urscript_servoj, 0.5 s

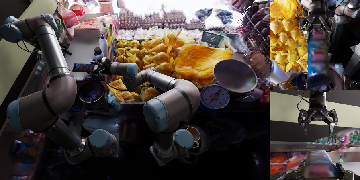R joints 118 -75 111 -197 -45 162, 406 333 519, 25 94 -23, 97 -24 10, 65. L joints 117 -76 62 -52 -121 -40, 433 466 560, -7 -61 -79, -97 24 -10, 87. Camera -167 18 1177, 52 3 -85, 1 -100 -3
servoj([2.0648, -1.3177, 1.9391, -3.4449, -0.7838, 2.8215]) # right
rq_move(67) # right
servoj([2.0462, -1.3219, 1.0753, -0.9063, -2.1159, -0.6927]) # left
rq_move(1) # left

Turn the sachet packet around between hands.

servoj([2.0662, -1.3195, 1.9420, -3.4401, -0.7854, 2.8205]) # right
rq_move(183) # right
servoj([2.0462, -1.3220, 1.0754, -0.9055, -2.1159, -0.6927]) # left
